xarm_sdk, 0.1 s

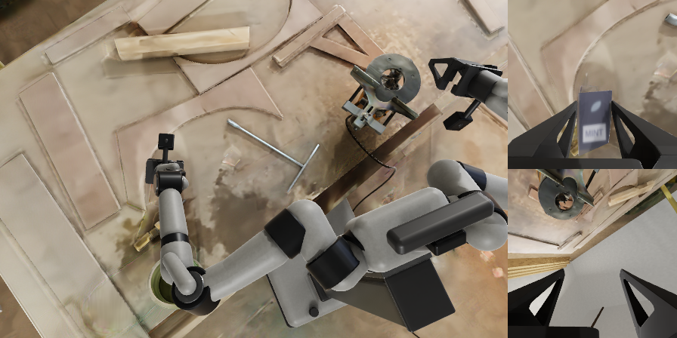R 278 -254 533, 78 4 -62, 29 86 42, 89. L 412 424 135, 37 -3 -93, -42 -90 -14, 54. Camera 69 322 1410, 18 -10 -98, -40 -92 2
right.set_servo_cartesian([277.8, -253.8, 532.6, 145.9, 41.4, 137.2])
right.set_gripper_position(841)
left.set_servo_cartesian([411.6, 423.7, 135.1, -171.4, -20.2, -27.8])
left.set_gripper_position(509)

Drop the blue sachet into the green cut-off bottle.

right.set_gripper_position(840)
left.set_servo_cartesian([372.7, 435.9, 167.8, -167.7, -13.2, -37.7])
left.set_gripper_position(448)
